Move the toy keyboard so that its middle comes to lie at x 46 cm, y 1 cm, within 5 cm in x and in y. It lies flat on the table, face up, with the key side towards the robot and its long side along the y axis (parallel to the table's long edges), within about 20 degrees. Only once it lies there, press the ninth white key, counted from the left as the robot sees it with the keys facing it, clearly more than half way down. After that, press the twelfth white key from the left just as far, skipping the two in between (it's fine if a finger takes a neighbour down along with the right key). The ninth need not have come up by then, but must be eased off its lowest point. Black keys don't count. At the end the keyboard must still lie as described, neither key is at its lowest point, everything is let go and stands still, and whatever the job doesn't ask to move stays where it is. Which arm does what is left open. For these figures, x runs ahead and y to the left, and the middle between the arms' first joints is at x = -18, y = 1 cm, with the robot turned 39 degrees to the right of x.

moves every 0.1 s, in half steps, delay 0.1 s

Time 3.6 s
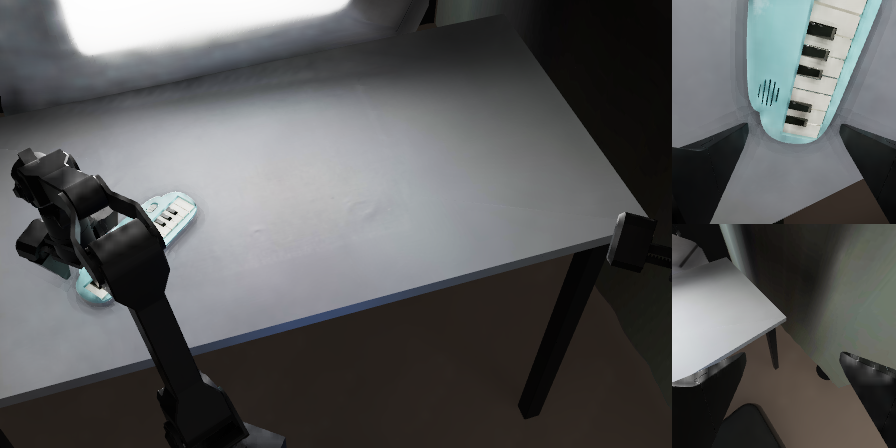C551 R606705405528564572594498465086 L405770435499600501593501463086

L500522500
L500516500
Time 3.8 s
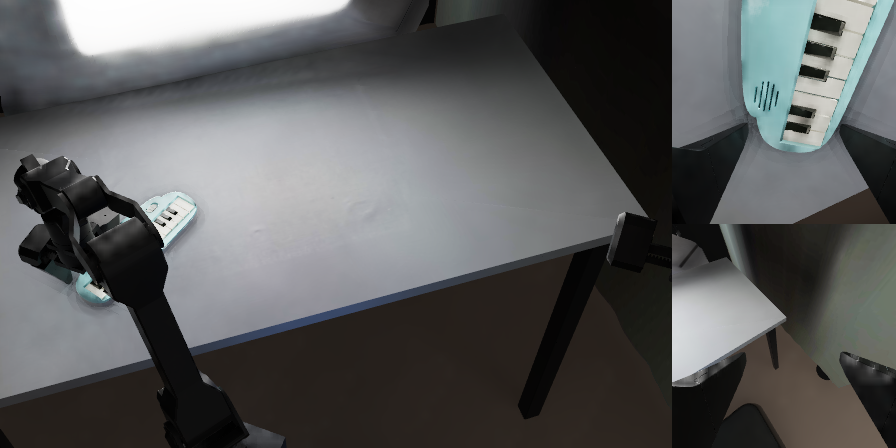C551 R606705405528564572594498465086 L405773435499600501593501463086

L500508500500498500460
L500504500500498500460
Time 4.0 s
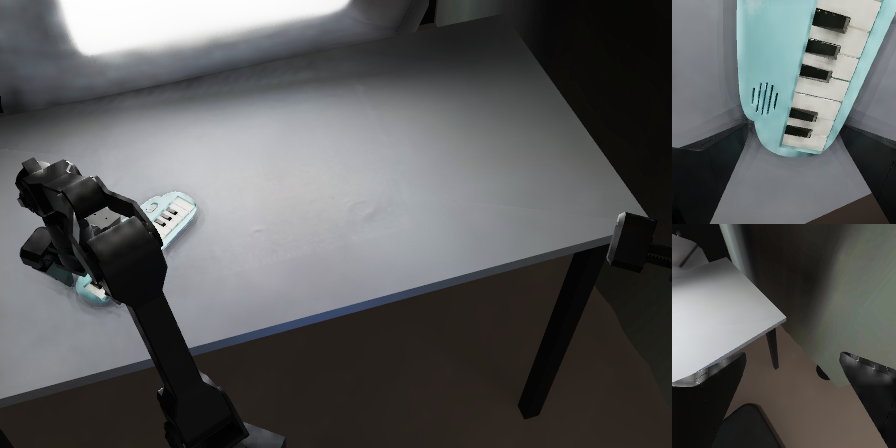C551 R606705405528564572594498465086 L405774435499600501593501463079

L500502500500498500460
L500500500500500500460
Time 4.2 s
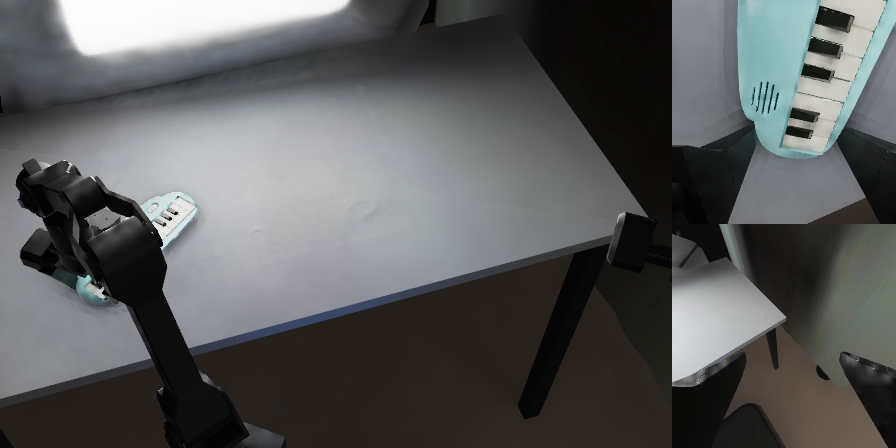C551 R606705405528564572594498465086 L405774435499600501593501464067

L500500500500500500460
L498500499500500500460
